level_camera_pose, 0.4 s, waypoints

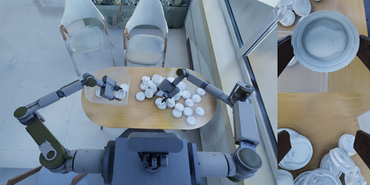R 145 1158 502, -58 75 -31, -80 -46 38, 84. L -152 1048 487, 56 83 -1, -5 2 -100, 81. Camera 1268, -1 90 43, 100 1 0
R536789376442575469420454538084 L462762372556583499495502400081

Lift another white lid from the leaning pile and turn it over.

R538796377473592473412488547084 L453765373539592499493502400041
